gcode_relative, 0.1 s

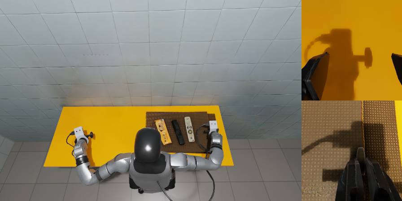R 273 -410 29, 62 -8 -78, 1 -99 11, 9. L 185 444 101, 64 28 -72, 41 -91 0, 79. Camera -166 -18 1123, 53 3 -85, 3 -100 -2

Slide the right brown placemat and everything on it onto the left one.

T1 G91 G1 X0.0 Y0.6 Z0.0 A-0.1 B-0.1 C0.1 S0.0
T2 G91 G1 X0.0 Y0.0 Z0.0 A0.0 B0.0 C0.0 S79.3
